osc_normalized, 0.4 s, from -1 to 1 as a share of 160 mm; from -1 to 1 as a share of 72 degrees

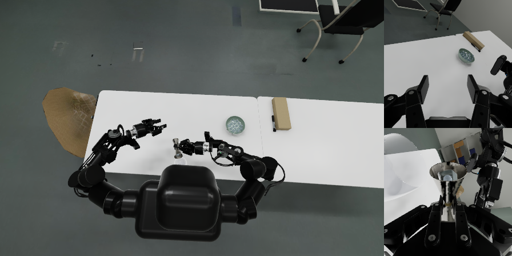R 293 50 202, 7 97 -25, 36 21 91, 20. L 418 135 247, 50 -79 -37, -65 -62 45, 63. Camera 42 -32 1212, 34 0 -94, 4 -100 2

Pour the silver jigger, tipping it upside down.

[-0.063, 0.007, 0.145, 0.011, -0.312, 0.068, 0.99, 0.000, 0.000, 0.000, 0.000, 0.000, 0.000, -0.48]
